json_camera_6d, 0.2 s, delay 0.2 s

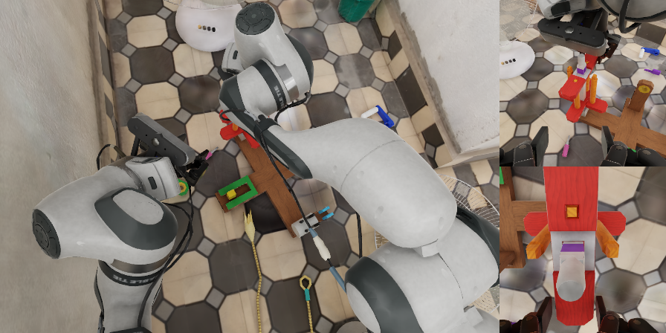R 49 -199 875, 11 16 98, -50 -84 19, 51. L -124 -44 690, 39 -37 84, 81 58 -11, 60. Camera 1003, 8 -29 -95
{"right": {"position": [0.049, -0.199, 0.875], "rotation": [-0.858, 0.513, 0.015, -0.502, -0.844, 0.190], "gripper": 0.051}, "left": {"position": [-0.124, -0.044, 0.690], "rotation": [0.446, -0.723, -0.527, 0.806, 0.580, -0.114], "gripper": 0.060}}

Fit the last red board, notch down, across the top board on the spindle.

{"right": {"position": [0.069, -0.185, 0.827], "rotation": [-0.907, 0.421, 0.016, -0.409, -0.889, 0.205], "gripper": 0.062}, "left": {"position": [-0.124, -0.044, 0.690], "rotation": [0.446, -0.724, -0.526, 0.806, 0.580, -0.114], "gripper": 0.060}}
